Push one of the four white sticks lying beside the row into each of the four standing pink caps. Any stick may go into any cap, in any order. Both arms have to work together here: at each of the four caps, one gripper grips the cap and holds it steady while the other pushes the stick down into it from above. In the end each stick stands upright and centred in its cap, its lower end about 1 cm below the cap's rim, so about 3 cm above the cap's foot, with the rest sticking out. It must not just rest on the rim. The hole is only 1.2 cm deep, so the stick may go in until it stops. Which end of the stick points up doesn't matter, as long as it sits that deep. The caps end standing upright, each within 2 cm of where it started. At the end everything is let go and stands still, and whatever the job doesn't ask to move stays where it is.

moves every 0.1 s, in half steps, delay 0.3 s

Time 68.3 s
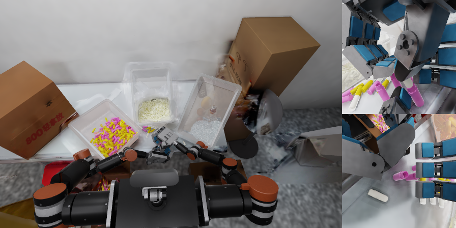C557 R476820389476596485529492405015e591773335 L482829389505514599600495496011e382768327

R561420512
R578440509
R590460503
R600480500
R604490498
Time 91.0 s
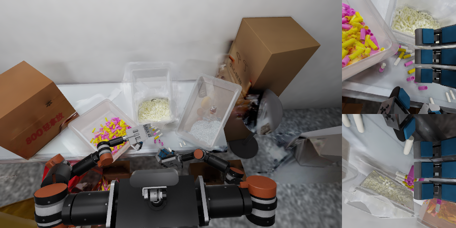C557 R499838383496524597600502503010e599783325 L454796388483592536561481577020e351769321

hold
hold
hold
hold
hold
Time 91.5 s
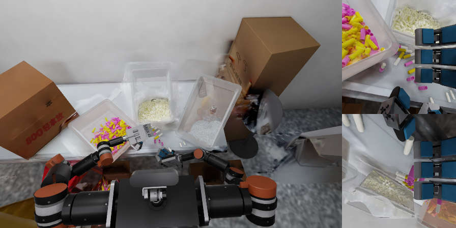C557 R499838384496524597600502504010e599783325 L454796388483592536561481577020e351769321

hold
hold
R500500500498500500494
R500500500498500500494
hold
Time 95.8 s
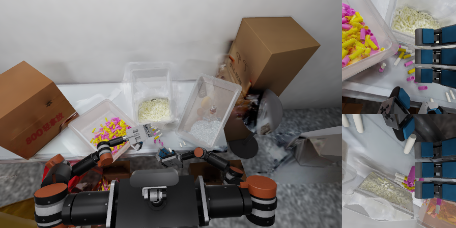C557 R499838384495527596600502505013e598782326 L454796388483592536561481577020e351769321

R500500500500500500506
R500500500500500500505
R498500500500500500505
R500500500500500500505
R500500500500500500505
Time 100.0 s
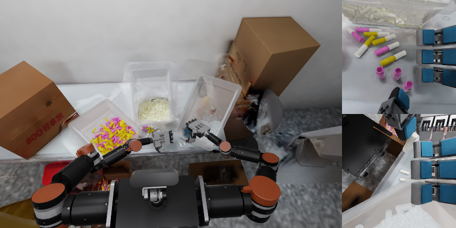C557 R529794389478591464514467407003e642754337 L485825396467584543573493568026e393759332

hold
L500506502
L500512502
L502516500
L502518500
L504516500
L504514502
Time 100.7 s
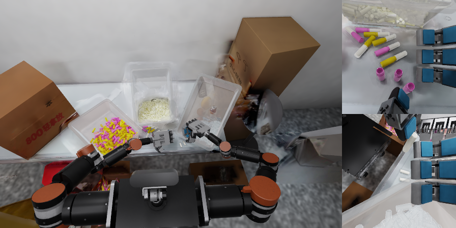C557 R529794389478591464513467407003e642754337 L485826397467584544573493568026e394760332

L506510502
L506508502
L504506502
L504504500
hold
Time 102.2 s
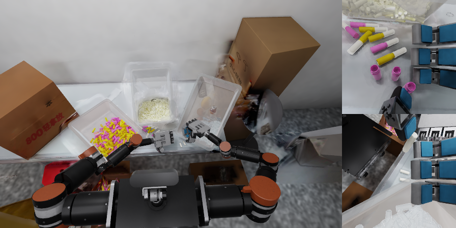C557 R529794389478591464513467407003e642754337 L486831398467584543573493569011e400760330

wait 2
L500494500
L500488500
L505482484502494502500
L512478467502490502500
L516488461506494502500
L522494463506492500500
L522502469502494498500e517562447
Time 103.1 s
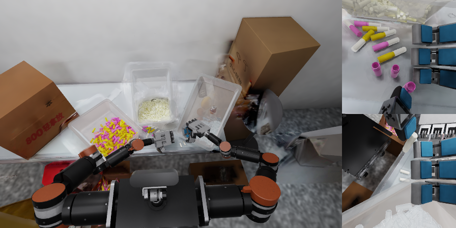C557 R529794389478591464513467407003e642754337 L488828395465585539568495573011e397761329

L509508485e512532471
L502508496
hold
hold
hold
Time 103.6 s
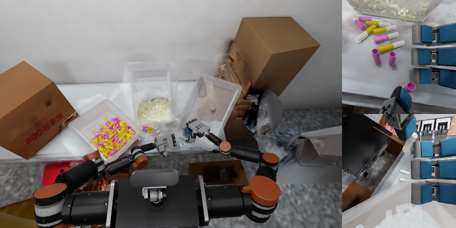C557 R529794389478591464513467407003e642754337 L490828390463584540566493575011e397767325

hold
L500502498
L498506498
L498510498
L498512498498500498500
L500508498
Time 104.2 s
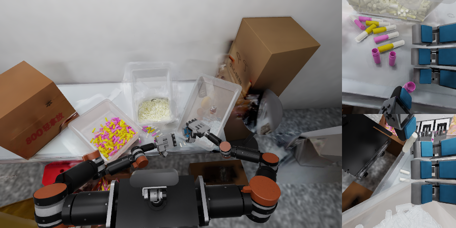C557 R529794389478591464513467407003e642754337 L490828390463584540566493575011e397767325

L500506500
L500504500
L500502500
hold
hold
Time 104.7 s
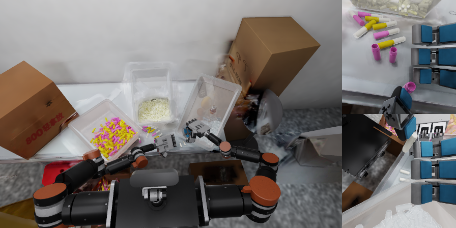C557 R529794389478591464513467407003e642754337 L490831390464585539566493575011e397766326

hold
hold
L500500500500500500517
L500500500500500500517
L500500500500500500509
L500500500
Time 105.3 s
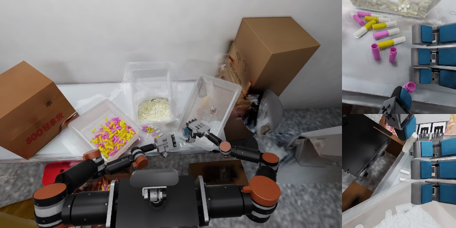C557 R529794389478591464513467407003e642754337 L490831390464585539566493575014e397766326

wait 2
L496500496
L492500492502502502500
L494502494509514511500
L498500498517526519500
L500494506523530519500
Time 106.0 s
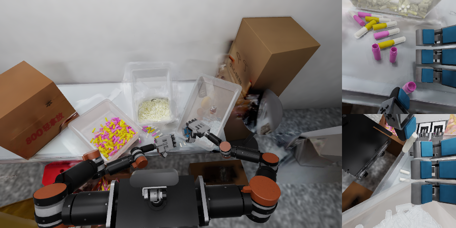C557 R529794389478591464513467407003e642754337 L490831389464584540566493574024e396765327

L500494506523528517500
L500496502521528517500e502498502
L502498498521528515500
L502498498521526511500
L502498500523528511500
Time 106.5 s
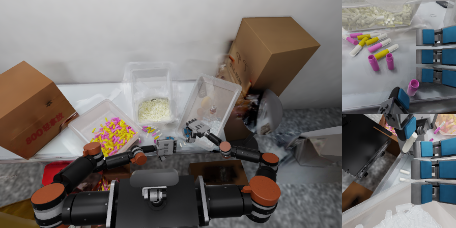C557 R529794389478591464513467407003e642754337 L489831389464569563583493555024e395757332

L500500498523528511500
L500498498523528509500
L500498500526528508500
L500500500526526506500
L500500498526526504500e489522487
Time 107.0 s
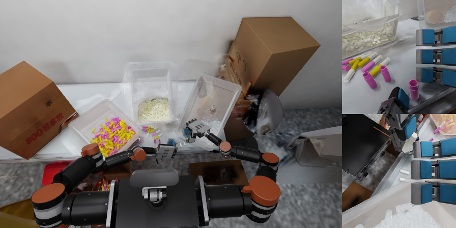C557 R529794389478591464513467407003e642754337 L490830389477547585596494528025e395759331

L502500498526528502500e491522487
L502502498522524501500
L504502498518520501500
L506500498508510500500
L506502500
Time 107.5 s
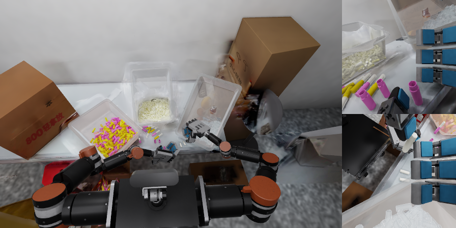C557 R529794389478591464513467407003e642754337 L490829389501522598600495500025e392763330

L506500500
L504500498
Le502510492
Le502510492
hold
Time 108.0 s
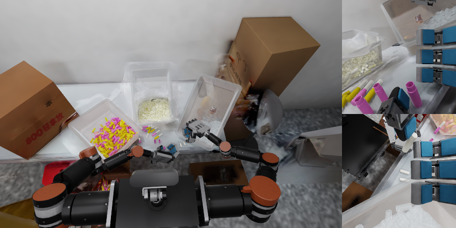C557 R529794389478591464513467407003e642754337 L492829389507517598600495494025e393764329

hold
hold
hold
hold
hold
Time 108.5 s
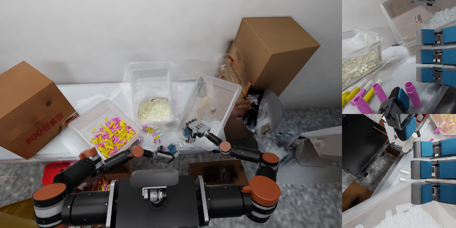C557 R529794389478591464513467407003e642754337 L492829389507517598600495494025e394764328

hold
R472504504502498496500 L500500500500500500484
R443508507502498492500 L500500500500500500484
R413512507501498490500
R397514510501498486500e391502551
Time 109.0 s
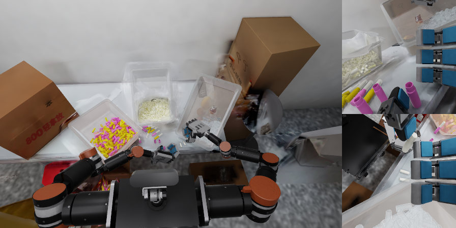C557 R528794390479591465513467407003e639754338 L492829389507517598600495494019e394765328

R389514509501498484500e379504543
R385512505499498488500
R396518504503496486500
R406526502503498486500
R426536498501498490500e411532483
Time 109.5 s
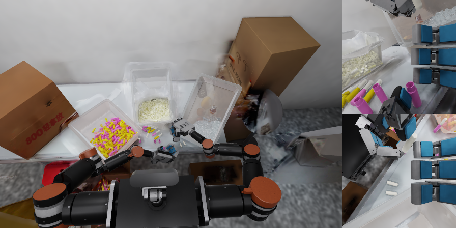C557 R504798393490593465510466406003e616753349 L492829389507517598600495494011e394765328

R444544493500498494500e432554468 Le502510492
R457542485498500498500 Le502510492
R469536490
R478526495500500496500
R484518495e475524478
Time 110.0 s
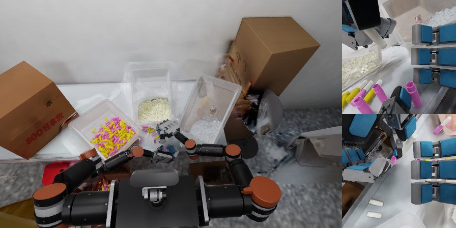C557 R484807393500594466508466406003e592756349 L492829389507517598600495493011e394765327

R492508498e487524481
R496504496
hold
hold
hold
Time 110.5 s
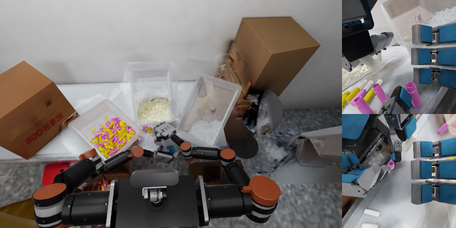C557 R480813392502594467507467406003e586761345 L492829389507517598600495494011e394766327

R506504496502498506500
R512510493505494512500
R523520491507494516500
R529524490509494519500
R531526488509492519500
R531526490507492518505
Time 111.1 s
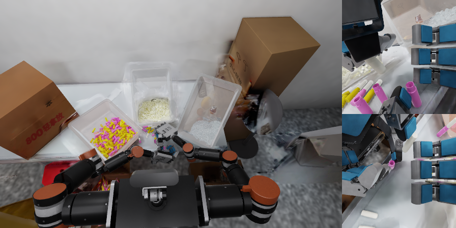C557 R481813391496595469512470405003e590765342 L492829389507517598600495494011e394766327

R520524495503496510505
R514522501502500502505e507512486
R504512502502500500505
R502508502502500500505
R500502500500500500505
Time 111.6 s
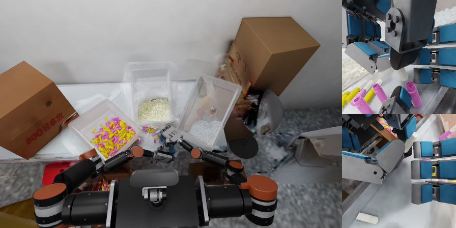C557 R487819388484595475522478405003e599777332 L492829389507517598600495494011e394766327

R500500500500500500505
R500500500500500500506
R500502500500500500506
R500500500500500500506
hold
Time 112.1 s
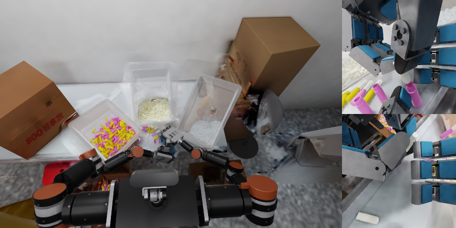C557 R487820388484595475522479405003e599778332 L492829389507517598600495494011e394766327

hold
hold
hold
hold
hold
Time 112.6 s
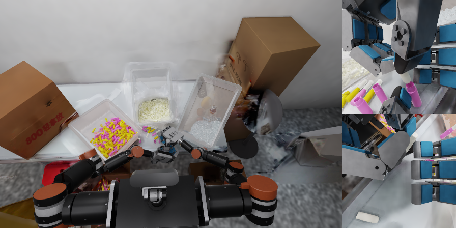C557 R487820388484596475522479405003e599778331 L492829389507517598600495494011e394766327

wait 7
R500502500498502500500
R502504500
R500504500496504500500
R502506502496506498500
R498504500496504502500
hold
R502504502
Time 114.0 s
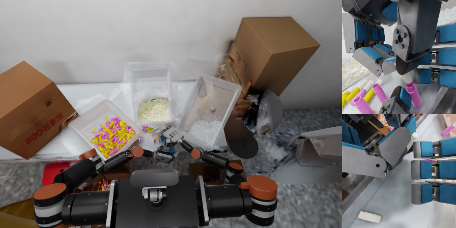C557 R488821389484595474519477405003e598779330 L492829389507517598600495494011e394766327

R502504500
R502506500
R502506502
R502504502
R502504500
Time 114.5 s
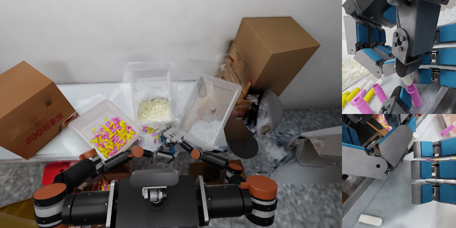C557 R488822389483595473518476405003e598779330 L492829389507517598600495494011e394766327

R502506500
R502506502
R502506502
R500506500
R500506500
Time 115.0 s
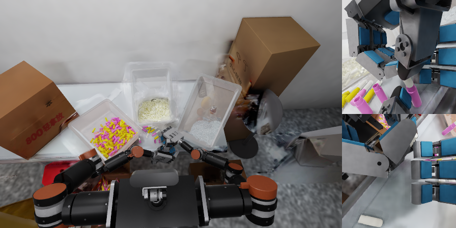C557 R488823389483595473518476405003e598779330 L492829389507517598600495494011e394766327

R502504502
R502504502
R502504502
R502504500
R502506500
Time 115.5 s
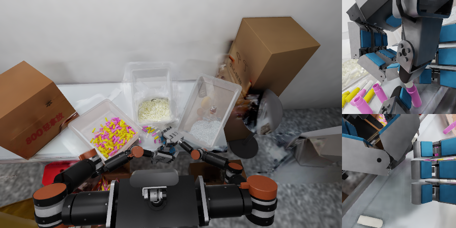C557 R488824389483595473518476405003e598779330 L492829389507517598600495494011e394766327

R500506502
R500504502
R500500500
hold
hold
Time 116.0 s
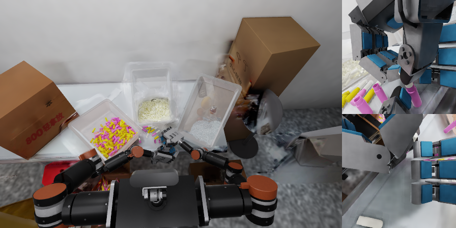C557 R488825389482595473518476405003e598778331 L492829389507517598600495494011e394766327

hold
hold
R500502500500500500515
R500502500500500500515
R502502502500500500507
R502500502
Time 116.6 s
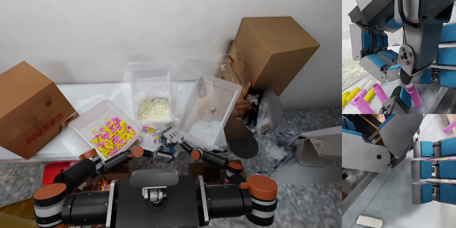C557 R488825389483595473518476405006e598778331 L492829389507517598600495494011e394766327

hold
hold
R500500498
hold
R500492498
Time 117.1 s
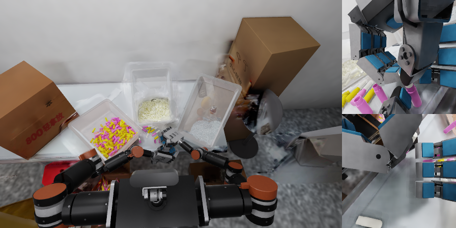C557 R488825389482595473519476405015e598778331 L492829389507517598600495494011e394766327

R500486498
R496480498
R496476500
R514450505
R529428510
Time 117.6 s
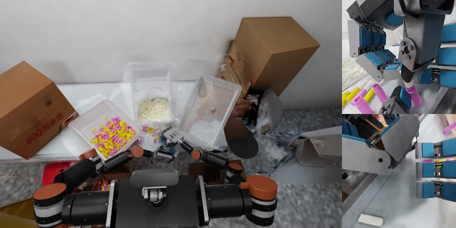C557 R488823389483595473518476405015e599779330 L492829389507517598600495494011e394766327

R545420511
R557420511
R578442509
R592464504
R600480500
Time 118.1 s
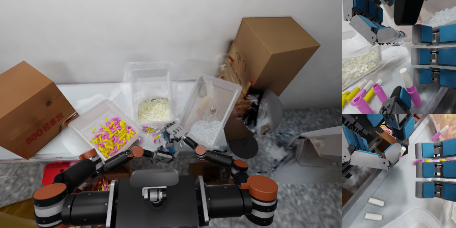C557 R495806391482595473519476405015e608775334 L492829389507517598600495494011e394766327

R604486498
R590492499
R574494498
R552494499
R538496500
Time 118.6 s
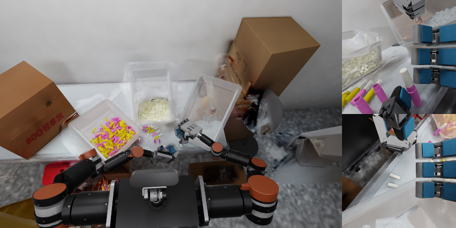C557 R519798391483595473519476405016e630768333 L492829389507517598600495494011e394766327

R518498499
R506500500
hold
hold
L500500500500500500517
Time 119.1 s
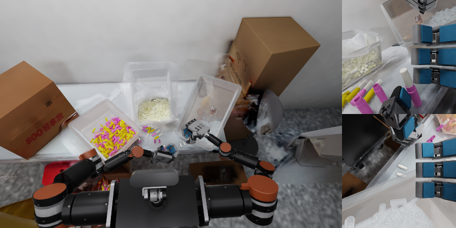C557 R530797390483595473519476405016e639766329 L492829389507517598600495494011e394766327

L500500500500500500517
L500500500500500500509
hold
hold
hold
